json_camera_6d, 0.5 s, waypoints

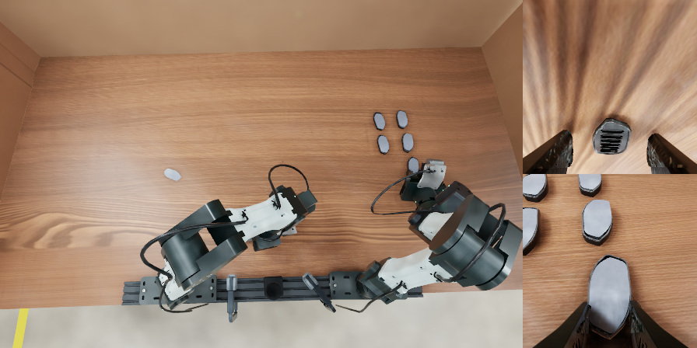R 451 -1 922, 10 -63 77, 99 9 -6, 30. L -20 173 881, -34 40 85, 25 91 -32, 45. Camera 903, -4 -32 -95
{"right": {"position": [0.451, -0.001, 0.922], "rotation": [0.034, -0.775, -0.632, 0.994, 0.089, -0.057], "gripper": 0.030}, "left": {"position": [-0.020, 0.173, 0.881], "rotation": [0.906, -0.103, 0.411, 0.251, 0.912, -0.324], "gripper": 0.045}}

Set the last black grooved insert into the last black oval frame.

{"right": {"position": [0.452, -0.001, 0.922], "rotation": [0.037, -0.775, -0.631, 0.994, 0.092, -0.056], "gripper": 0.025}, "left": {"position": [-0.020, 0.171, 0.877], "rotation": [0.907, -0.109, 0.407, 0.254, 0.912, -0.322], "gripper": 0.017}}
